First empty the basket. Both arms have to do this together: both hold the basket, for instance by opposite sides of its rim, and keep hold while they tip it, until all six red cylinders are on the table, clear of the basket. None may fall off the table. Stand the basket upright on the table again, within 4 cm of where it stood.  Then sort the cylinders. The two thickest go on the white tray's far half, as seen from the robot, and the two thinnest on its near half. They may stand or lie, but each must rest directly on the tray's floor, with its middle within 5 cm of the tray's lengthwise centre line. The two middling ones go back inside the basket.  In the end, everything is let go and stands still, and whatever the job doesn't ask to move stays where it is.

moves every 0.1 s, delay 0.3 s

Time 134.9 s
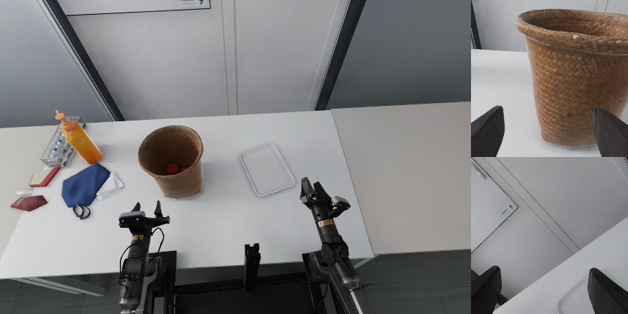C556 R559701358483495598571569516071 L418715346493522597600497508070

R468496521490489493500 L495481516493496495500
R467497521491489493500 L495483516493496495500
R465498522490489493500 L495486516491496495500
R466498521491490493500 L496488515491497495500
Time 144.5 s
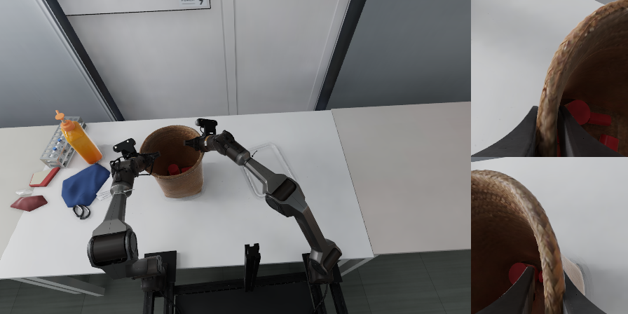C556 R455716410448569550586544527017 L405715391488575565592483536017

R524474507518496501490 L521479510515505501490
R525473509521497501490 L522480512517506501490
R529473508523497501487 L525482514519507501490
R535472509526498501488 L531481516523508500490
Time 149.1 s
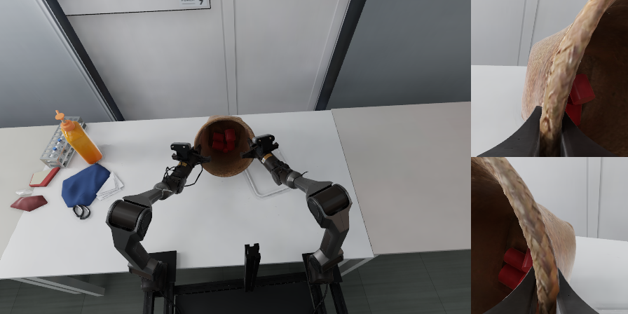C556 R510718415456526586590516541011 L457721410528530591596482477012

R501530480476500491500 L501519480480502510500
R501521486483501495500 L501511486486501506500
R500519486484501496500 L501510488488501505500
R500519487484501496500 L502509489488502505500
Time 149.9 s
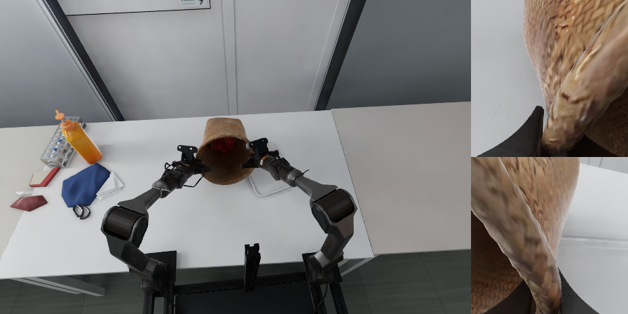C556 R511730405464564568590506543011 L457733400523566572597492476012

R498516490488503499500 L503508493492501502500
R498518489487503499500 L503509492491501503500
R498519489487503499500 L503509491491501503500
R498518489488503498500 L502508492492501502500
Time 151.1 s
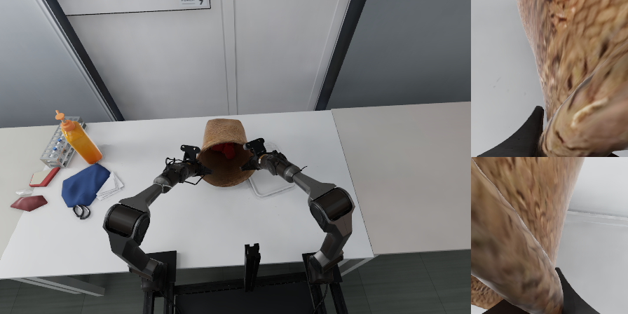C556 R511734401469576557589503545012 L457737396520578560596495474012

R499509496496503502500 L501501498
R499508497496503502500 L501501498
R499508497496503502500 L501501498
R499507497497503501500 L501501498
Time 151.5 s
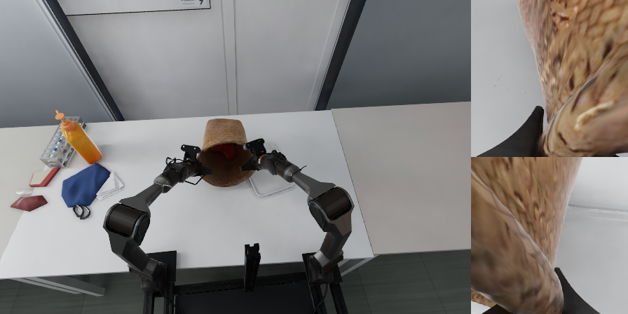C556 R512735401469577556590504544012 L457737396520578559596495474012

R499508497497503502500
R499508497496503502500
R499507497496502502500
R499507497497502502500
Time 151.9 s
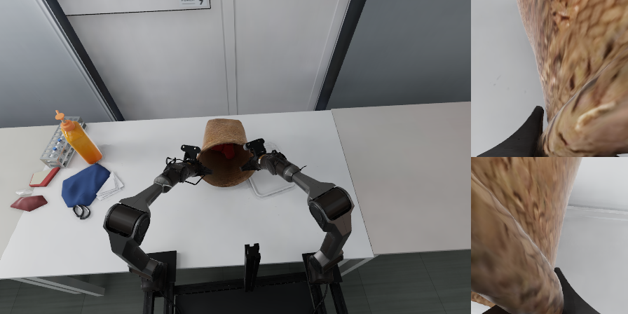C556 R512735401469577556590504544012 L457737395520579559597495474012

R499507497497502501500
R499507497497502501500
R499507497497502501500
R499507497497502501490 L500500500500500500490
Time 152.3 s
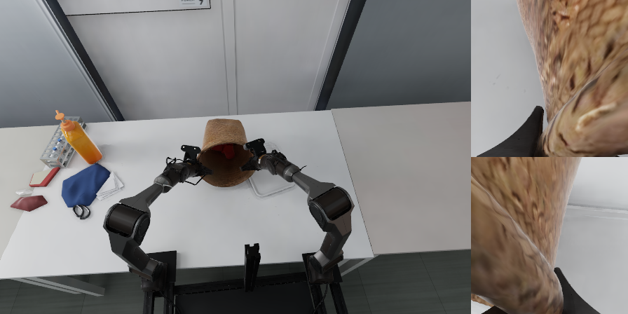C556 R512735401469577556590504544012 L457737395520579558597495474012

R499507497497502501490
R499507497497502501490 L500500500500499500489
R499506497497502502490 L500500500500499500489
R498508497501501502490 L500501500505501500489
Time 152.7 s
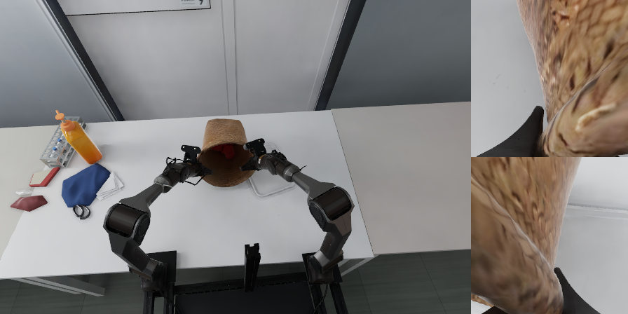C556 R512735401469577556590504544012 L457737395520579558597495474012

R498509497505499503490 L500503501509503499490
R498510497511497504490 L501504501515505499490
R498510498516495504490 L501503502519506499490
R498504498516495504490 L500498503519506499490
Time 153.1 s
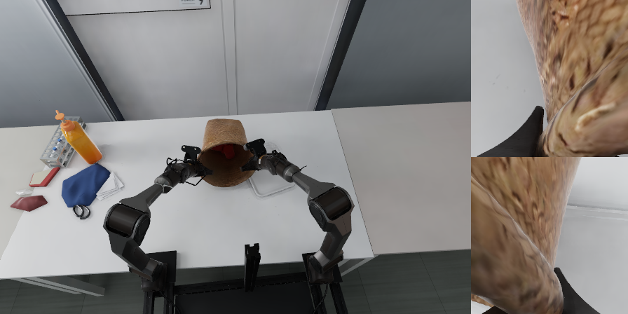C556 R512735401469576557590504544012 L458738395520578559596496474012

R497497500516495504490 L500493505519505499490
R497497499514494502490 L500493505518507502490
R498498499512494500490 L500491506518508504490
R499498498510495499490 L501490505516509506490
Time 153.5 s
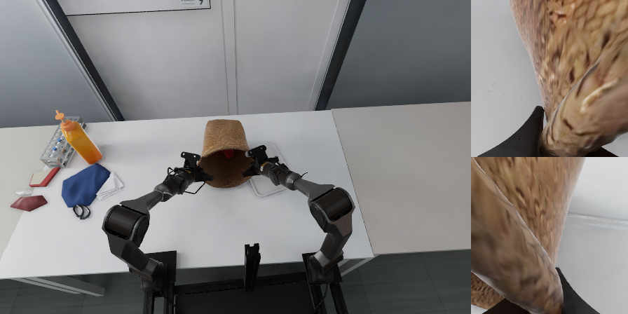C556 R512738400463566566588501547012 L458741394524569569596496471012

R499497498510495497490 L501490504515509507490
R499497498510494496490 L500491504514508507490
R499496499510494495490 L500491504514508508490
R499496499510494495490 L500491504513509508490
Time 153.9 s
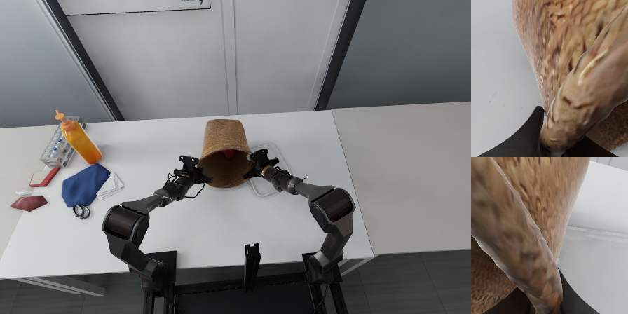C556 R511738400459557571587502549011 L458740394526560576595496470012

R499495499510493494490 L501490504513509509490
R499495499511493494490 L501490504513509509490
R498495500511493493490 L501491504514509509490
R498494500512493492490 L500491504514509509490
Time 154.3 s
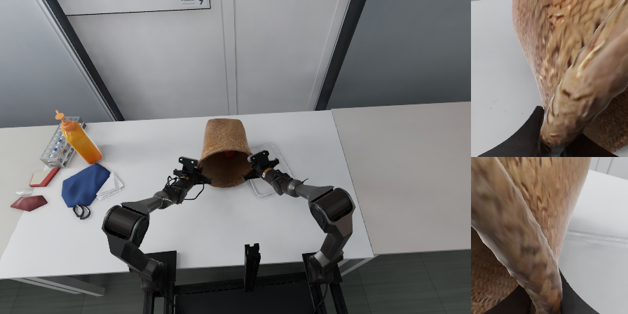C556 R511737400458553574587501549011 L458739394527555579595498469012

R498494500512493492490 L501491503514509510490
R499495499512493492490 L502491503514509510490
R499495500513492492490 L501491503515509510490
R499495499513492491490 L501492502515509511490
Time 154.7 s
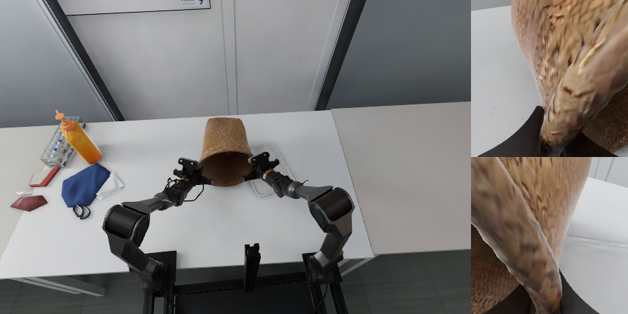C556 R511737400457549576587500549011 L458739394528551581595499468012

R499495499513492491490 L501492502515509511490
R499496499512492490490 L501492502515509512490
R500496499512493490490 L501492501515509512490
R500496499512493490490 L502491501515509512490
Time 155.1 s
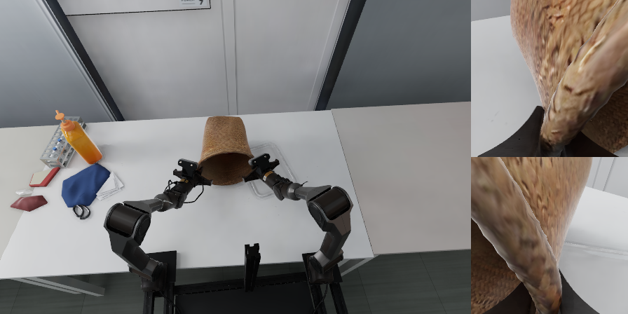C556 R511736400456543579587498550011 L458738395529546584594501467012

R500496499513493489490 L502491501515509513490
R501496500513493489490 L502490502516509513490
R501495500513493489490 L502490502516509513490
R501494501514494489490 L502489503517509514490
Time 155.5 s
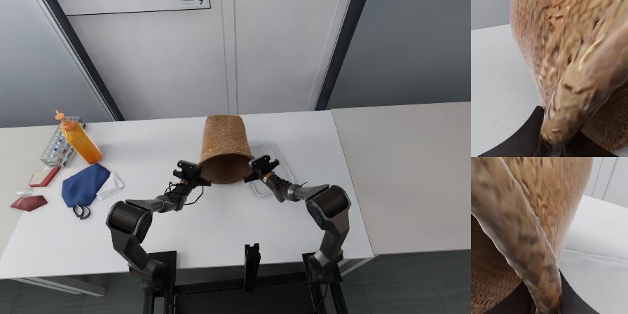C556 R511736400455538581586496550011 L458738395529541586594502467012

R501494502515494488490 L502489504517509514490
R501494502515494488490 L502489504518509514490
R501494502516494488490 L502489503518508514490
R501495502516494488490 L502489503519508515490
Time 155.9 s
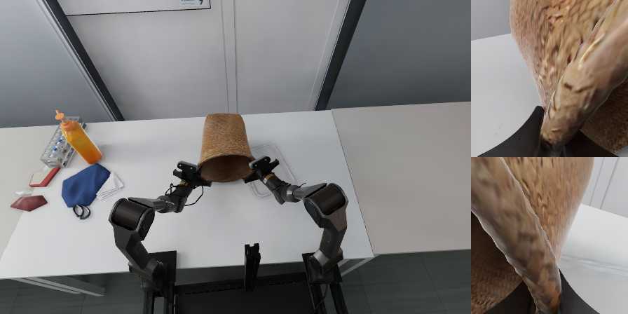C556 R511735401454532583586494550011 L458738396529536589594505467012

R501495502516495488490 L502489503519508515490
R501494503516495487490 L502489503519507515490
R501495503515495487490 L502490503518507515490
R502493504515496487490 L502487504518506515490
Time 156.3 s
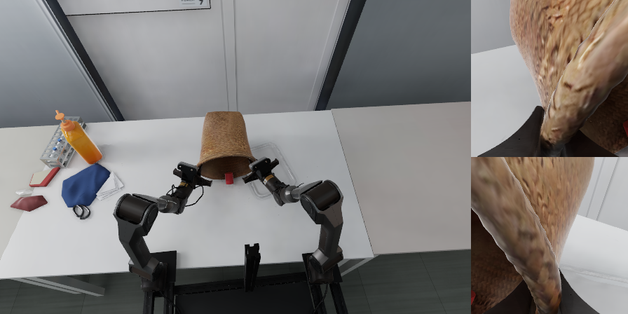C556 R510735403453525585586491550011 L457737398530529591594508467012

R502491505516497487490 L502485505518506515490
R501484507516497488490 L501479507519505515490
R501478509517498488490 L501472509520505515490
R502478508515498487490 L501474508518505515490
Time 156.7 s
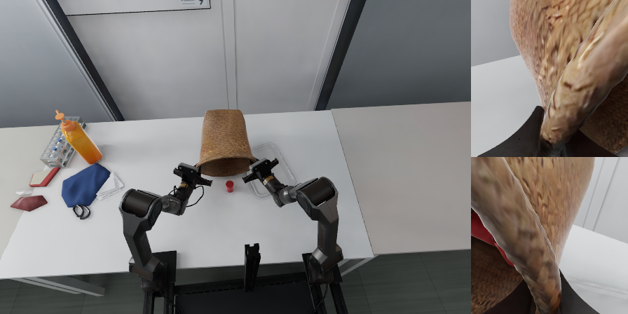C556 R510735404453518587586487549011 L457737399530522593594511467012

R502481506513498487490 L502477505516505514490
R502487503511498487490 L502482502514504514490
R503489502510498487490 L503484501513504514490
R503489501509498487490 L503484501512505514490
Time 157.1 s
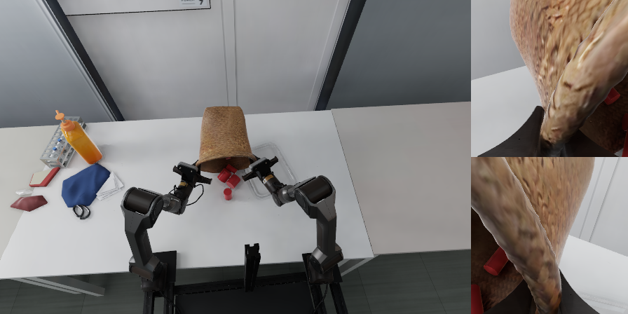C556 R510733406453512587586485548011 L457735401529516594594514468012

R503490501509498487490 L503485501512505515490
R503493501508498487490 L502487500511504514490
R502494500508498488490 L502489500510504514490
R502495500507498488490 L502489500510504515490
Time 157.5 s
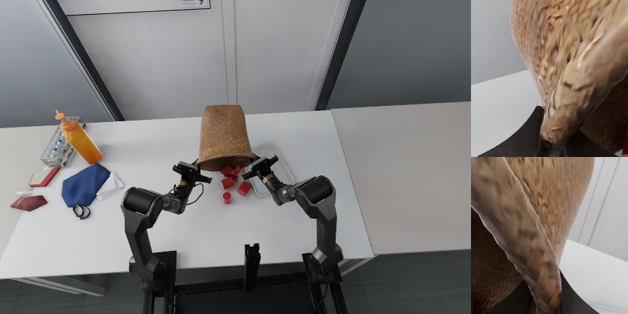C556 R510731406453510588586484548011 L457734402530514594594515468012

R502495500507498488490 L502490499510504514490
R502496500507498488490 L502490499510504514490
R502496500507498488490 L502490499510504514490
R502496500507498488490 L502490499510504514490
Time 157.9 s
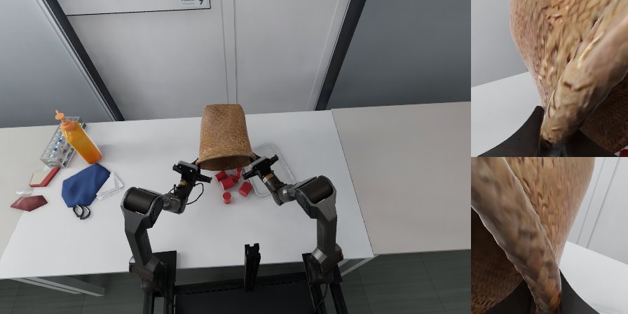C556 R510731407453509588586484548011 L457733402530513595594515468012

R502496500507498488490 L502491499509504514490
R502496500507498488490 L502491499509504514490
R502497500506498487490 L502491499509504514490
R498485501503498488490 L497480498506503514490
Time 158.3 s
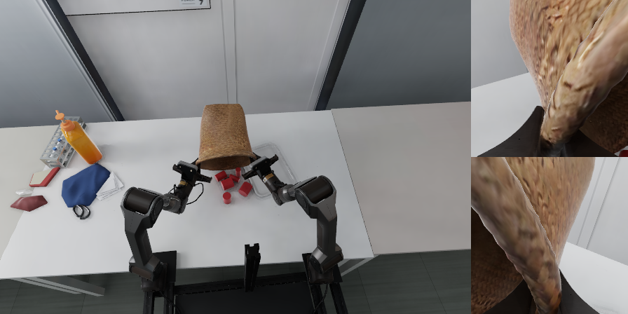C556 R510731407453509588586483548011 L457733402530513595594515468012

R493475501500497488490 L493470498502502513490
R485465503493496488490 L485460496496499512490
R480462504488495488490 L480457495490498511490
R476467503485494489490 L477462494487497510490
R475472502483495490490 L476467493485496509490
R475477501483495491490 L476472492485495508490
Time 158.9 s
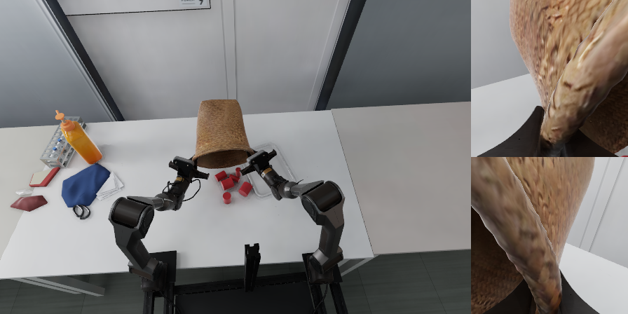C556 R506722408451516586585486551011 L453725402527520594595512470012

R474478501483495491490 L476474493484494506490
R474478501484496491490 L475475493484493504490
R473477500485496492490 L475476494484493502490
R471478499486495492490 L473478493484491501490
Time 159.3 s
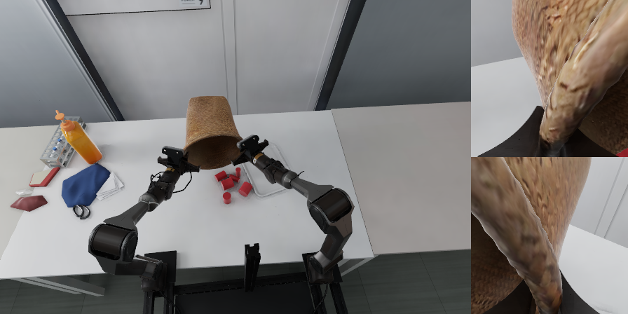C556 R498714409450538578583496556011 L445716399519540590597506477012

R470479499486496492490 L473478493484491500490
R470478498486496493490 L472477494484490499490
R470478497485497493490 L473476494484490499490
R472479497485498492490 L474477494484489498490
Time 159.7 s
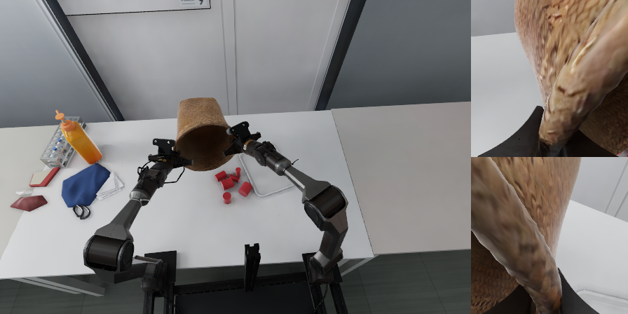C556 R490709411453557567583503556011 L438711396512558581599499486012

R473481496485498492490 L475480494483488497490
R481487494490498494490 L483486497489492498490
R490493493496498496490 L491491499495495499490
R494497493500498497490 L496495501
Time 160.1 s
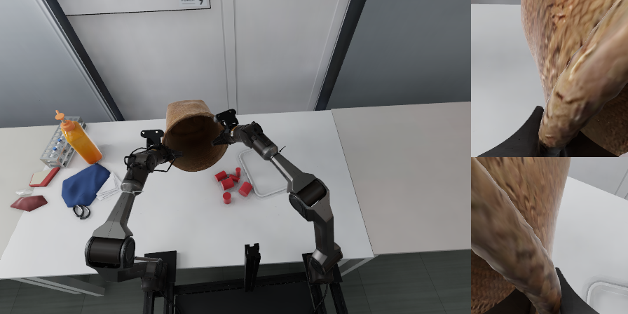C556 R481703412457572554583508555011 L429704394504573568600495499012

R494497495502498498490 L497494503
R494495496503497498490 L497493504
R494494496503497498490 L497493504503498500490
R494495496503497498490 L498493504
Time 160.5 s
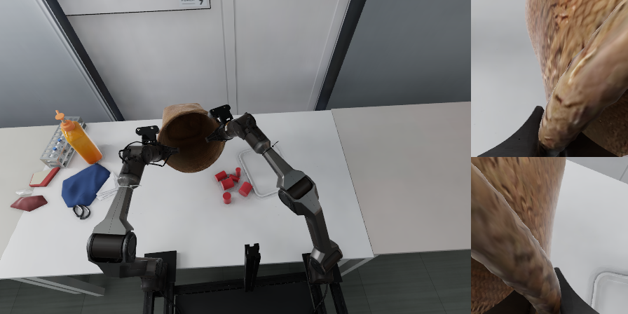C556 R479702411460578548584510553011 L427703392503579561600494504012

R495497496502497498490 L498495503
R495498496501497499490 L499495503
R496499496501497499490 L500496503
R496500496500497499490 L500497502
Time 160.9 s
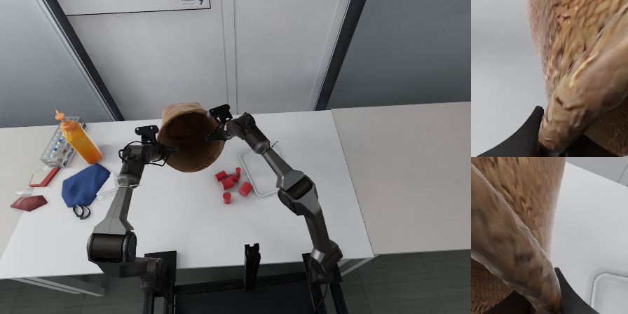C556 R478701411460577550584509553011 L427702392502579562600493506012

R496501496500497499490 L500497502
R497501496500497499490 L500497502
R496501497504497501509 L500498502
R496500498508497504500 L500498502
R496500499513497508500 L500498501
R497497501515498512500 L502498501
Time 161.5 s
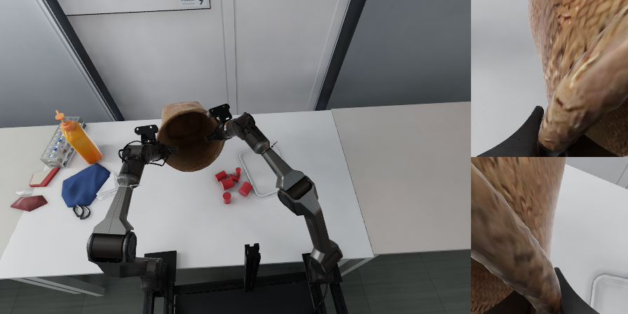C556 R478701411460577550584509553011 L426702392501578562600494506012

R497493503517499515509 L502498501
R496489505519500517500
R497488505518501519500 L502499500
R498488505517502520500 L502499500
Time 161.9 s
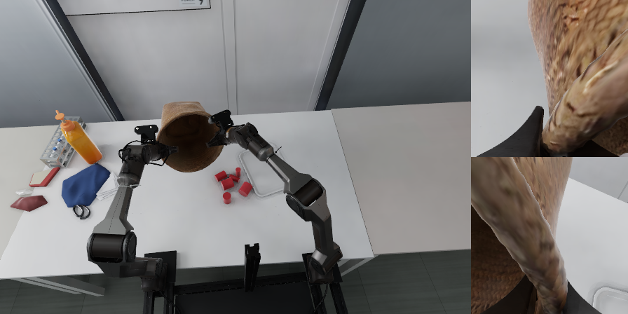C556 R478703411454568558581506558014 L426702393500578563600496505012

R500489505517502520500 L503499500
R501490505516502521500 L503499500
R502490505516502521500 L502499500
R502491504516502521500 L503499500
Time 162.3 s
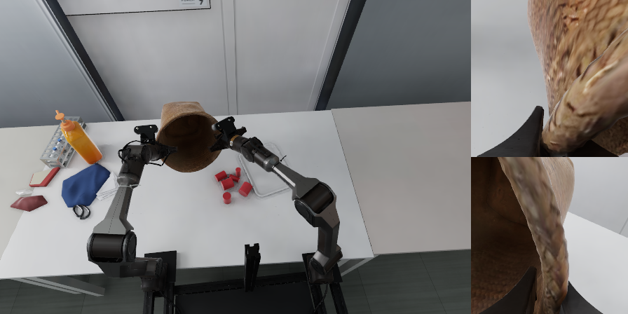C556 R476703411444547568579505562014 L425702393500578563600497505012

R503492504515501520500 L503499500
R504493504516501520500 L502499500
R504494504515501520500 L502499500
R504496504515501520500 L502499500
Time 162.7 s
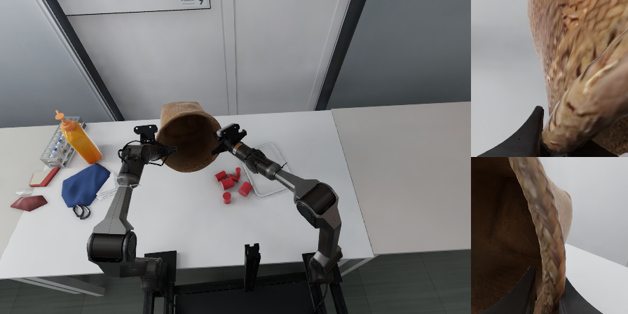C556 R476701412437522575578508563014 L425702393500578562600497505012

R505497504515501520500 L502499500
R506499503515501519500
R506500502514500519500
R506502502514500518500
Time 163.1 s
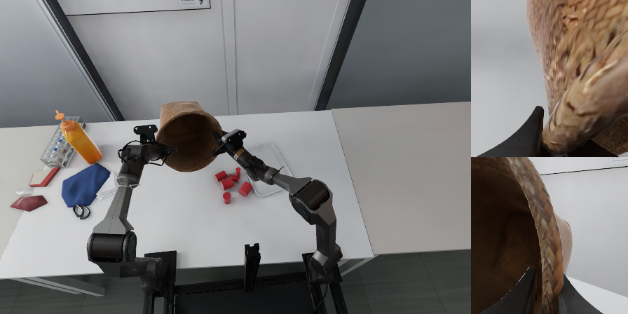C556 R475699413436495576576511564014 L425702393500578563600496506012

R506503501509500513500
R506503502505500507509
R505503502
R504504503
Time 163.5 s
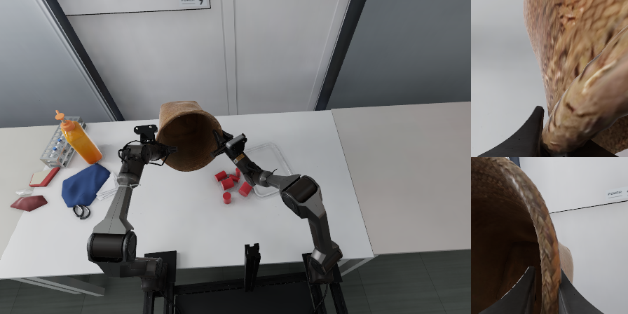C556 R476698413439471574573515566015 L425702393500578563600496505012

R504504503
R504504503
R504504502
R503504502
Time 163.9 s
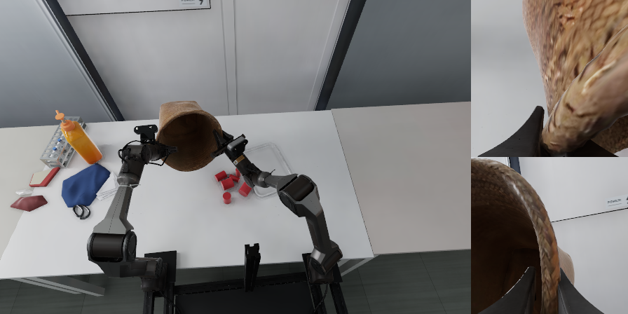C556 R476698413440466573573516567015 L425702393500578562600496505011

R503505502
R502505502
R502504502
R502504502
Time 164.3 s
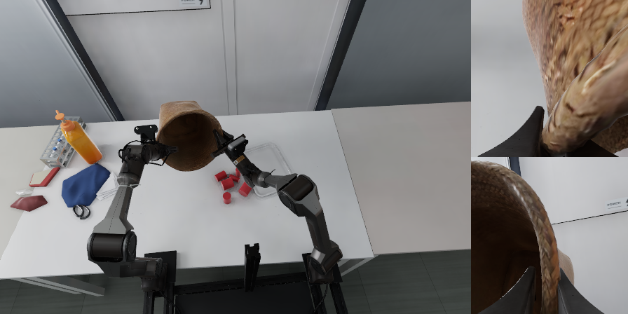C556 R476697413441465572572516567015 L425702393500578562600496505011

R502504502
R502504502499501500490
R502504502
R502504502500501499486
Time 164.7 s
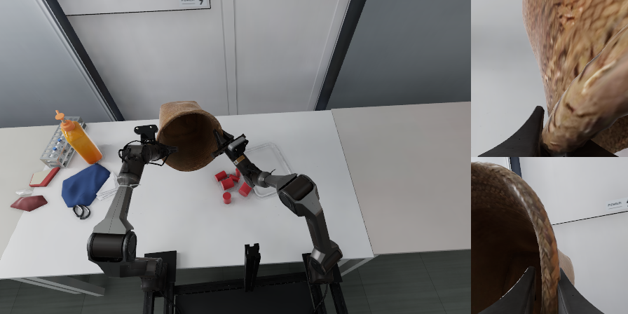C556 R476697413440465572572516567015 L425702393500578562600495506011

R500505501501502496488
R500505501502502495488
R499505501502502495488
R499505501502502495490
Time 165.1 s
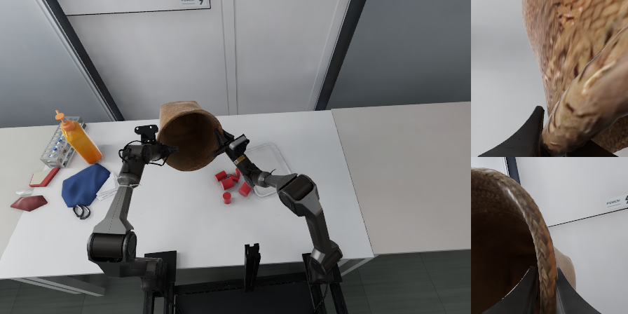C556 R477697414441464573571521567013 L426702393501578562600495506011

R499505500502502495490
R499505500502502495490
R499505501502502495490
R499505500502502495490 L499500500500501500509
R499505500502502495490 L500500500501501500500
R499505501502502495490
R499505500502502494490
R499506500502502494490
